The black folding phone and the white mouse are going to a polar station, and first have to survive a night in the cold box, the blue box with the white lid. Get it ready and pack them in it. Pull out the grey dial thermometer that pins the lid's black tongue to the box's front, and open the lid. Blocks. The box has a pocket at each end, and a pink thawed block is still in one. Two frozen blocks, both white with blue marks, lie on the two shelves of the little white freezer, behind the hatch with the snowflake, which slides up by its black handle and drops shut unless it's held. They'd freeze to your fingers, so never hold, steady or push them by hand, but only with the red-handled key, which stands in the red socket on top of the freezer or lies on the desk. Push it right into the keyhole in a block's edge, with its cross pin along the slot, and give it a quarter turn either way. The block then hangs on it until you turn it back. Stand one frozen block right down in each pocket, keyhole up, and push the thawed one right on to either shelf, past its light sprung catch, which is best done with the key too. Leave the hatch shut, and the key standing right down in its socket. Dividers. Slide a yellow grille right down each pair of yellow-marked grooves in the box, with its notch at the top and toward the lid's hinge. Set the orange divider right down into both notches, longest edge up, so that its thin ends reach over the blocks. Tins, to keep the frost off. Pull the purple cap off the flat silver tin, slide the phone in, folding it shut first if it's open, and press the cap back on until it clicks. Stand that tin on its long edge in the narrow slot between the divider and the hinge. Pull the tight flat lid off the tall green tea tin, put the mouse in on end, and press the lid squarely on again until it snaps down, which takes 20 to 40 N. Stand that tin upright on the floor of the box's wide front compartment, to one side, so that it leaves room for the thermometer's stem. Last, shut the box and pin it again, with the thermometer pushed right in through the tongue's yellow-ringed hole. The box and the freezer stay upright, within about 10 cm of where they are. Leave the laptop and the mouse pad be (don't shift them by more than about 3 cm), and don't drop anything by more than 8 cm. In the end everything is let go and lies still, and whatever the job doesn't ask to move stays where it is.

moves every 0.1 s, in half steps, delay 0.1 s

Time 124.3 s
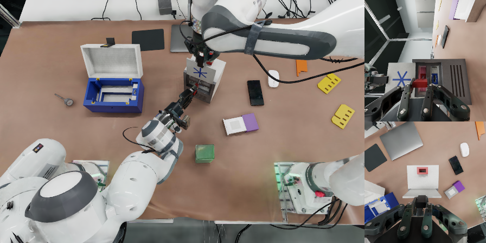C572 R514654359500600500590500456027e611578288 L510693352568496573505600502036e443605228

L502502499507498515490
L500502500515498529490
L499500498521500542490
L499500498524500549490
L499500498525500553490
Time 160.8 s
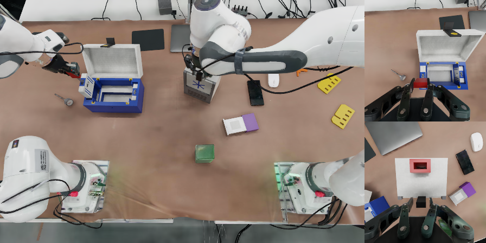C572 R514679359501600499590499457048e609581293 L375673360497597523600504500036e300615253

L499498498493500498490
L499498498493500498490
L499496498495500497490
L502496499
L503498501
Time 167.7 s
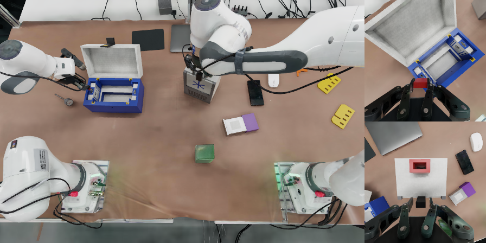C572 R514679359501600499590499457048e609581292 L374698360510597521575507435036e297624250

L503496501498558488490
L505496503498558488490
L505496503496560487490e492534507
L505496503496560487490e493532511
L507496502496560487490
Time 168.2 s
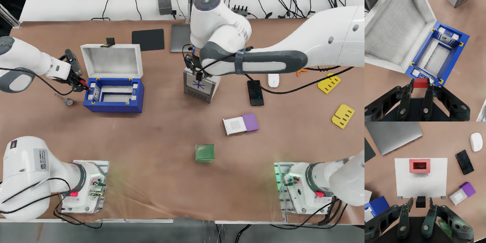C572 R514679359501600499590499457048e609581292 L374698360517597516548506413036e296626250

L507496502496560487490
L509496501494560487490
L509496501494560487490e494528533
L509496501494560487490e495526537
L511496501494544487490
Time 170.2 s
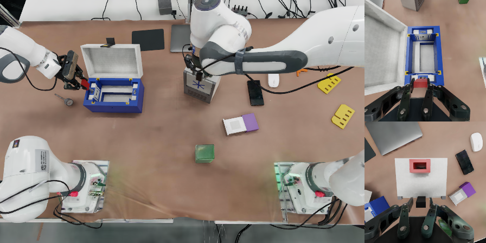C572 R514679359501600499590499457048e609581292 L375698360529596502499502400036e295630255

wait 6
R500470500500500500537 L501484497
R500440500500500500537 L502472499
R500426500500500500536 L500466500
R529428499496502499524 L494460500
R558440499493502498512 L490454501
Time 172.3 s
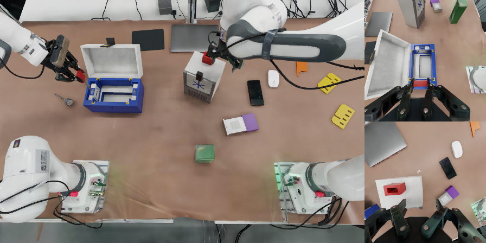C572 R540672363502600494587495450085e620573284 L383675358535594500500500400036e297624257

R580514500496498501500 L532476530484484517490
R589516502496498501500 L547478531480480517490
R571512501 L533484532484484517490
R573512500497498503500 L534482536485484519490
R575512500497500503500 L535480537485482519490
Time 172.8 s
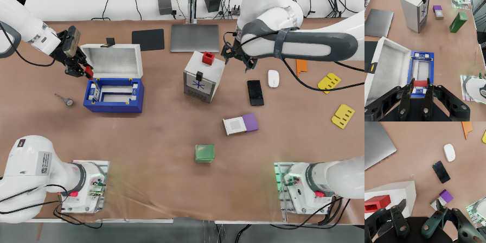C572 R554676365503600492585494448085e623570281 L395670359534594493507491401036e300618268

R585514503 L543478539483478520490
R568510502 L526486538488482521490e559424555
R570510501499498503500 L531486541490482522490e568420556
R573512500497500503500 L536486543489480524490
R584514501 L545482545489478524490
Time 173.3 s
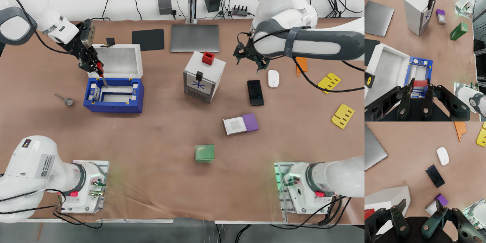C572 R569679367503599490584492446085e627569278 L409666360530594486517480403036e309609281

R567510500 L531484545492482521490
R570512501499498503500 L536482548494482523490
R571512499499498503500 L540480548495478525490
R580514500499500503500 L548478548495476525490
R563510499 L531482547497482524490
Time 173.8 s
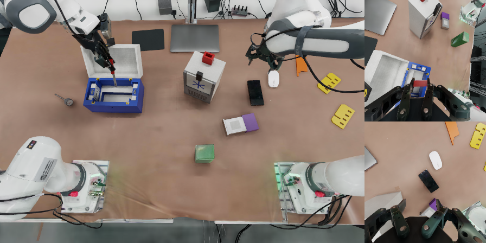C572 R584683368503599488582491444085e629568276 L423663362525595481528474407036e320601291

R567510500 L536480548499482525490
R570512501499498503500 L538476549499478525490
R580514502 L549472550500476527490
R565510501 L531476547503480524490
R567510500499498503500 L536474549506480525490
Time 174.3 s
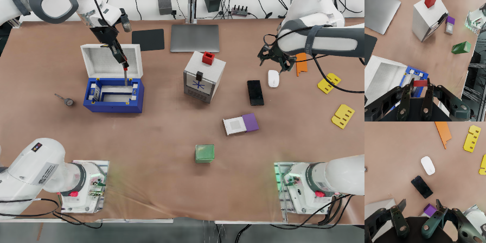C572 R598687369503599487580490441085e632568275 L437660363519596479539473412036e334594299

R571512501 L541472550508478525490
R580514502499498503500 L548468552506476525490
R565510501 L532472549507480523490e598454505
R570510501 L537468551509480522490e601456500
R571512501501498502500 L541464552513478523490
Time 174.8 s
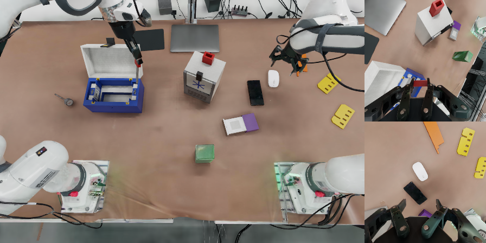C572 R612691370502599486579490439085e634567276 L451658365513597480550476417036e349590305

R582516502 L548460554513476523490
R565512501 L534464550513480521490
R570514501500496500500 L538462549514480519490
R574516502500496500500 L543460552516478518490
R585520505500498500500 L550458554518474517490
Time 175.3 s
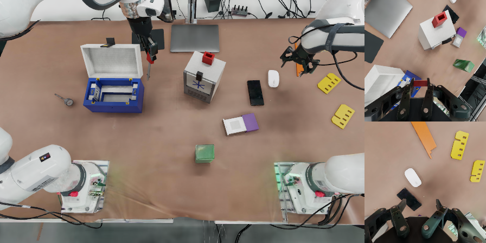C572 R626694371501599486577490437085e636568276 L465655367507598484560483422036e364587307

R571516505 L533462553517478516490
R573520507 L537460553519480515490
R576524508500496500500 L539458559524478516490
R586530509 L547456565526476515490
R572528509499496498500 L533460561523480514490
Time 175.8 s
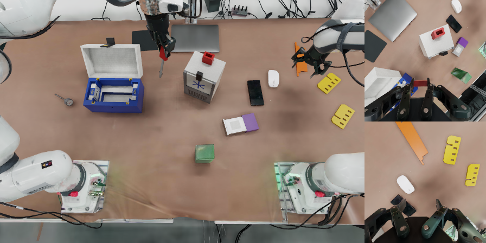C572 R640696371500599487575492434085e639568276 L479652369504599489569489429036e378587308

R575532512501496497500 L537458560524480511490
R578534514501496497500 L542458562526478511490
R590536512501496497500 L551456564528476508490
R574532510 L537462560523480507490e570510491
R579534511501496497500 L543462558525480505490e569514491
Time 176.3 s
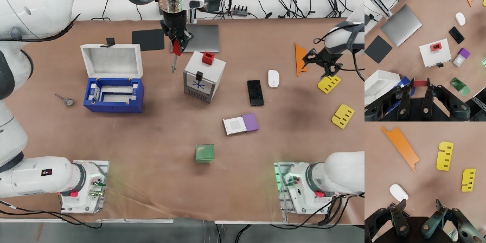C572 R654699371498599489572493431085e642568278 L493648371502600499577498436036e390589308

R583534512503496497500 L547462563526478502490
R592536513503498497500 L558456566530474501490
R576532510 L544460562525480499490
R578534509501498497500 L552462561524480497490
R581536513503498497500 L557464564523478493490
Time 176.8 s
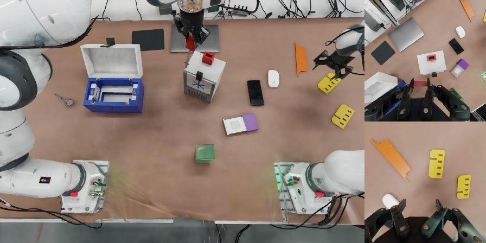C572 R668703371498600492569495428085e646569280 L506644373502600509583503444036e402591306

R591538516505498496500 L567462569526476490490
R576532514 L553468563522480491490
R578534516503498497500 L551480562522482491490
R581534517506500498500 L547492563522482489490
R586536520506500498500 L547498565524482488490
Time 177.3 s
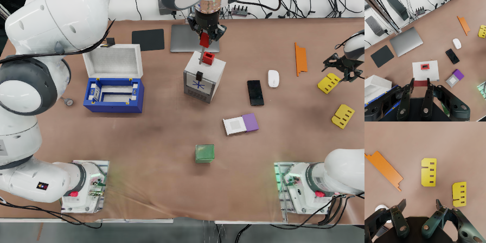C572 R682707371499600496566497425085e649571283 L519642375506598517588503452036e411595305

R575534519504500499500 L534496563520484492490
R552544519 L515490556517488495490
R532552522 L500480554516490497490
R517556522 L490474555515492500490
R513554521501494502500 L486472555515492502490
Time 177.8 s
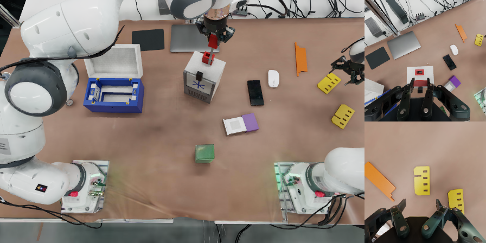C572 R693712371501600499563498423085e653573286 L526645376510597521590500456036e414598305

R515548521 L485472553515494502490
R514540519 L484476551513494502490
R514534517 L487480540511494501490
R514532517 L491488526506496500490
R514532517 L495496512
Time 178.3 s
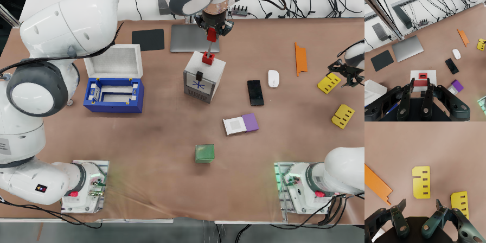C572 R694718371501600499563499422085e655576290 L525642382510596526591502459036e415598305

R514532517
R512528517
R509522516
R509518516
R509516516
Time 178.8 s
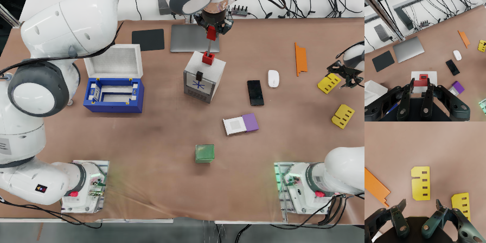C572 R695721372501600499563499422085e656577292 L524642383510596527591502459036e415599305

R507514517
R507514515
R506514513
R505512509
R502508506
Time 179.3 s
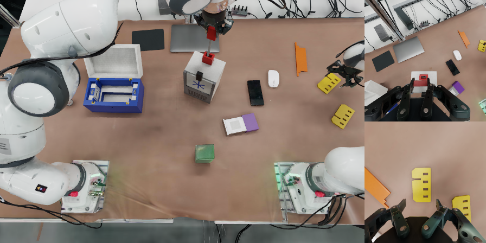C572 R695722373500600500565499424085e656578293 L524642383510596527591502459036e415599305

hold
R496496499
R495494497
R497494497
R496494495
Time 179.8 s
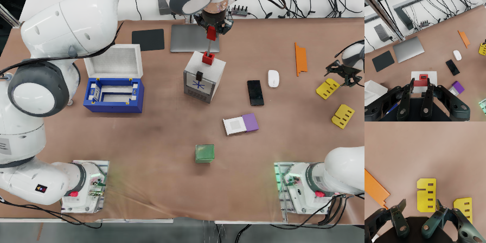C572 R696723374500600499566499424085e657579295 L524642383510596527591502459036e415599305

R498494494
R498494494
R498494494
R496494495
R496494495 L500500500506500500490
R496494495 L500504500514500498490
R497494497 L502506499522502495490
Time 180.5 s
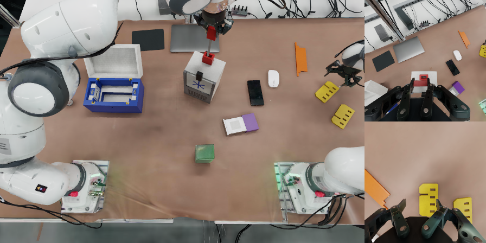C572 R696723374500600499565499424085e657579295 L525642383510595528591503460036e414598305

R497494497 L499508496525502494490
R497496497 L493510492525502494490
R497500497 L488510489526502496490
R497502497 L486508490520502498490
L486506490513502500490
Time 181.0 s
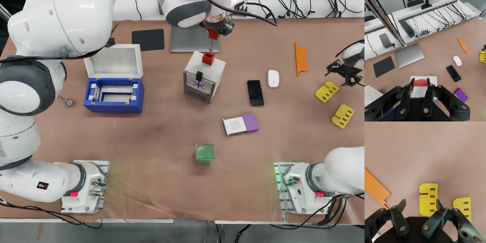C572 R696723374500600499565499424085e656579294 L526643384514590540592504460036e409594305

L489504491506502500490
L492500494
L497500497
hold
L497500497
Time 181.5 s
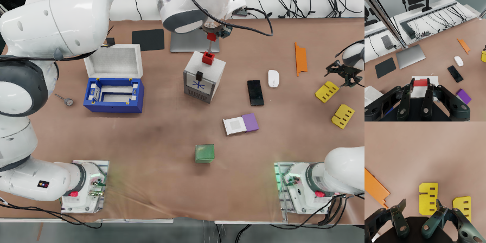C572 R696723373500600499565499424085e656579294 L525644383514589543591505460036e406591304

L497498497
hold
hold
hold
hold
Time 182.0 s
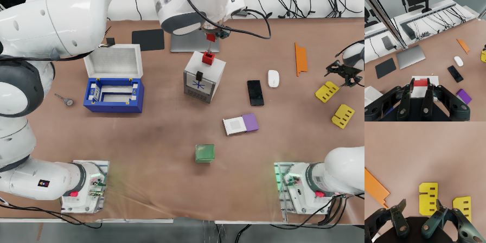C572 R696723373500600499565499424085e656579294 L524644383514589544591505459036e405590303

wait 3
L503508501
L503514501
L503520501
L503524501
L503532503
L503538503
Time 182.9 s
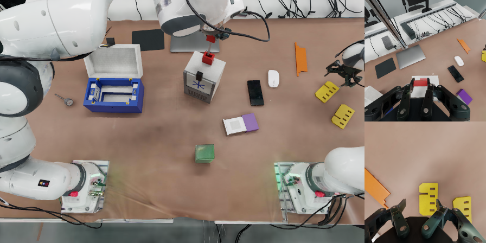C572 R696723373500600499565499424085e656579294 L524645382514589544591506460036e405590303

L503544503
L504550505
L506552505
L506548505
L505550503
